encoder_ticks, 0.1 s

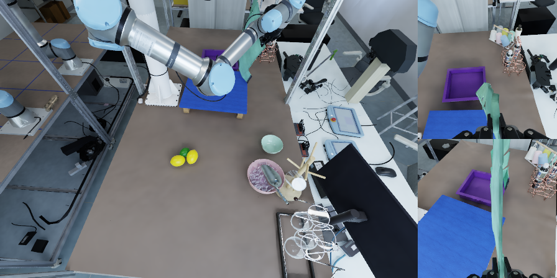R joints 66 -22 69 -98 157 -63, 678 -44 463, -17 47 -87, 94 34 -1, 13. L joints -65 -189 -67 -23 -104 -112, 613 134 671, 4 50 -87, 100 -7 0, 12. Camera 416 -1127 1000, -3 57 -82, 100 6 1
2797,1800,2830,931,3838,1327,13,1309,-99,1281,1790,859,769,12

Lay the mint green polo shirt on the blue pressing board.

2806,1812,2855,851,3798,1324,1,1297,-89,1291,1755,827,779,0
